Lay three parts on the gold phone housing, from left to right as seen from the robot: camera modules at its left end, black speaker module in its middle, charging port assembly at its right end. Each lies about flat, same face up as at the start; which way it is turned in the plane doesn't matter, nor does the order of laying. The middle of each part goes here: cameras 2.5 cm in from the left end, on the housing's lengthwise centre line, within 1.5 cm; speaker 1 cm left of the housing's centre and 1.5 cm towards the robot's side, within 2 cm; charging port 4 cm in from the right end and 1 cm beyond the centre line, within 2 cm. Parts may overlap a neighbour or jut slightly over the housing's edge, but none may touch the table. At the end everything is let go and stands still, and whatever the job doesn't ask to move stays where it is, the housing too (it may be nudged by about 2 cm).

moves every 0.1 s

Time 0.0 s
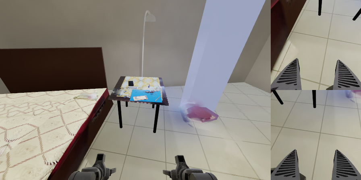C530 R571718343500588548600501499119e558610228 L456715345501587549600499500119e442609229 E500530

L495489502499507496460 E502499
L491479504497514493460
L480472508498517495460
L479471510499517496460
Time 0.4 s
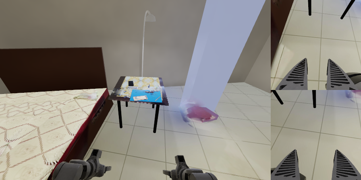C530 R571718343500588548600501499119e558610228 L454708346519588544598489481054e428605233 E500530

L478471509500518498466
L479471509501519500489
L480471509501519502500
L480471509502518503500
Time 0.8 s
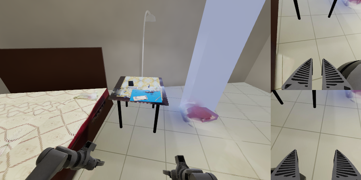C530 R571718343500588548600501499119e558610228 L449698348530587539590487459031e411596240 E500530

L481471509502518504500
L482473508502519505500
L482472509503518506500
L481473509503518508500
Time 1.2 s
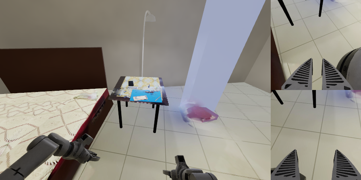C530 R571718343500588548600501499119e558610228 L442686351535588531575494434031e398583248 E500530

L484473509503518508500
L484472510503517508500
L484473509503517509500
L485473509503517509500
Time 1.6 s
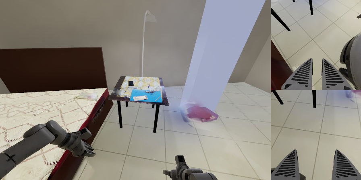C530 R571718343500588548600501499119e558610228 L437676353532591526556504417031e392571254 E500530

L486473509502517509500
L486473509502517510500
L486472511502517510500
L486473510502517509500
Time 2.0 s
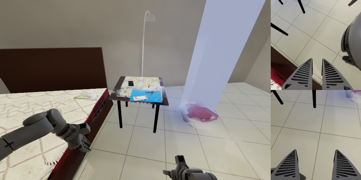C530 R571718343500588548600501499119e558610228 L432667355525595520534511406031e389561261 E500530

L486472511502517509500e495470516
L486473509501517509500e496471516
L485469512501517509500
L485470512501517509500
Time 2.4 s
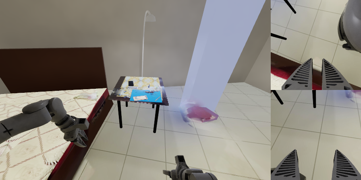C530 R571718342500588548600501499119e558610228 L427657357517597514508513401031e388552267 E500530

L487472511500517508500
L487473510499517508500
L488472510499517508500e500467519
L485466515500517507500
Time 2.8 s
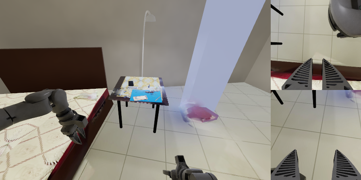C530 R571718342500588548600501499119e558610228 L423651356509599506481507402031e389543273 E500530

L483460521501517506500
L483456524502517506500
L485453525502517504500
L487454525502517503500
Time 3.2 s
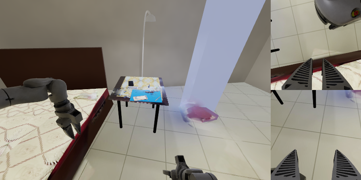C530 R571718342500588548600501499119e558610228 L417643358503600500459501409031e390529280 E500530

L488454525501518502500
L489458521500519501500
L494467520502511501500
L500484512502504500500
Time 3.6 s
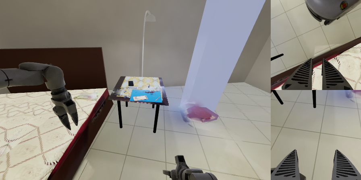C530 R571718342500588548600501499119e558610228 L412629364500600499440499420031e395517287 E500530

L502496503
hold
B505501498
B510502495
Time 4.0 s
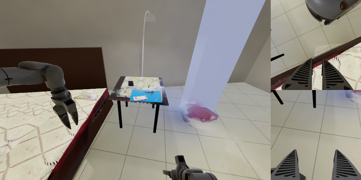C530 R571718343500588548600501499119e558610228 L412629365500600499440500420031e395516288 E500530

B515503492
B518505491
B521506490
B521507490
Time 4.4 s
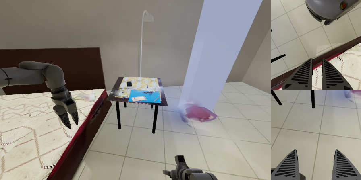C529 R563718346500588548600501499119e552610231 L405629367500600499440500420031e388516290 E500530

B522507490
B522507490
B522507490
B522507490
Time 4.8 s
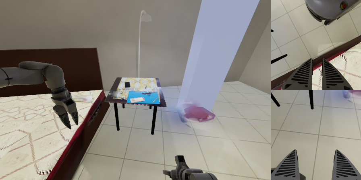C530 R566718345500588548600501499119e555610230 L408629366500600499440500420031e391516289 E500530

B521507490
B521507490
B521507490
B521508490
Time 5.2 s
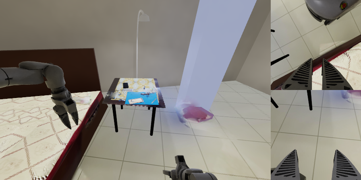C530 R563722344499588548600501499119e552614229 L405633365501600499440500420031e389520288 E500530

B522508490
B522508490
B522507490
B522507490
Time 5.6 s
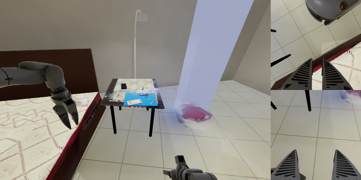C529 R569718342500588548600501499119e557609227 L410629364501600499440500420031e393516286 E500530

B521507490
B521507490
B521507490
B521508490
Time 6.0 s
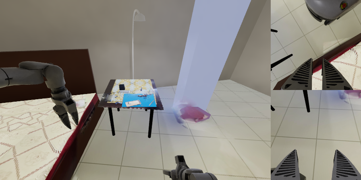C530 R566718346500588548600501498119e553610231 L408629369501600499439500421031e390517292 E500530

B522508490
B522508490
B522508490
B522507490
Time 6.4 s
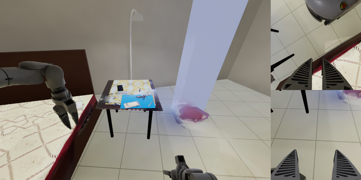C530 R565720344500588548600501498119e553611229 L407630366501600499439500420031e389518289 E500530

B521507490
B521507490
B521507490
B521508490
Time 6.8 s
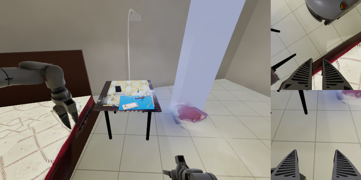C529 R566720344500588548600501499119e554612230 L408631366501600499440500420031e391519289 E500530

B521508490
B522508490
B522508490
B522507490
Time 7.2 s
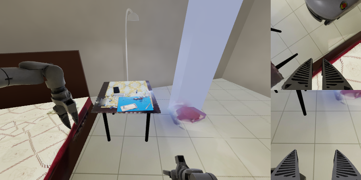C530 R565716344500588548600501499119e553608229 L406627365501600499440500420031e390515287 E500530

B521507490
B521507490
B521507490
B521508490
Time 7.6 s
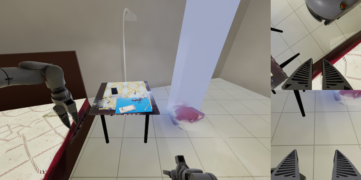C530 R566719346499588548600501500119e555611231 L408630366501600499441500419031e391517288 E500530

B521508490
B521508490
B521508490
B521508490
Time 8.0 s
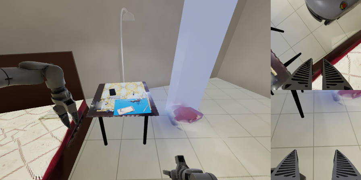C529 R566717348499588547600501501119e557609233 L407628366501600499442500419031e392516288 E500530

B521508490
B521507490
B522507490
B522507490
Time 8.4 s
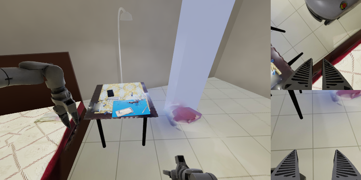C530 R563724346500588548600501499119e551616232 L405635368501600499440500420031e388522291 E500530

B522508490
B521508490
B521508490
B521508490
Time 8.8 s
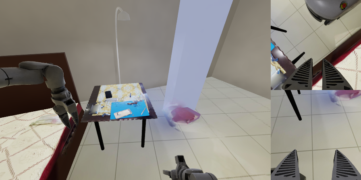C530 R565719345500588548600501498119e552610230 L407630367501600499439500420031e389517290 E500530

B521508490
B521507490
B521507490
B521507490
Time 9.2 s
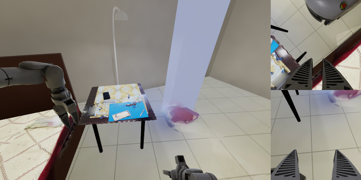C529 R566715348499588547600501500119e556607233 L407626367501600499441500419031e392513290 E500530

B521507490
B521508490
B521507490
B521507490
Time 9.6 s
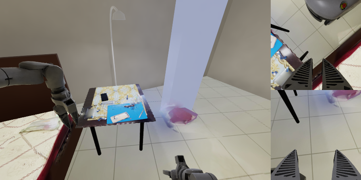C529 R566718344500588548600501499119e554610229 L408629365501600499440500420031e391517288 E500530

B521507490
B521507490
B521507490
B522507490
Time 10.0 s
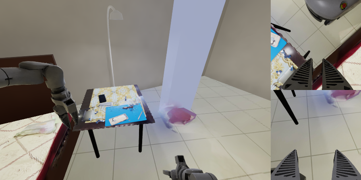C529 R569720344500588548600501498119e557612229 L411631366501600499440500420031e394518289 E500530

B522507490
B522507490
B522506490
B521506490
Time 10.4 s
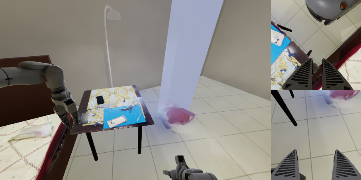C530 R562722343500588548600501497119e549614228 L404633367501600499439500421031e386520290 E500530

B521506490
B521506490
B522505490
B522505490
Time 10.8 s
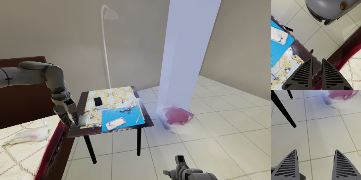C530 R559719346500588548600501499119e547611231 L401630368501600499440500420031e384518291 E500530

B522505490
B522504490
B522504490
B522504490
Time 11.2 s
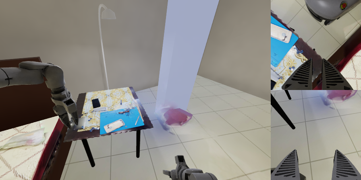C530 R567719345500588548600501499119e555611230 L409630366501600499440500420031e392517289 E500530

B522504490
B522504490
B523504490
B523504490
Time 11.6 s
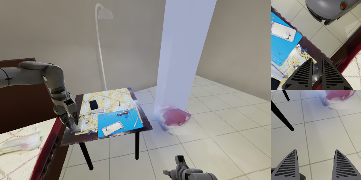C529 R568712346499588548600501499119e557604231 L410623366501600499440500420031e393511289 E500530

B523504491
B523504491
B522504490
B522504490
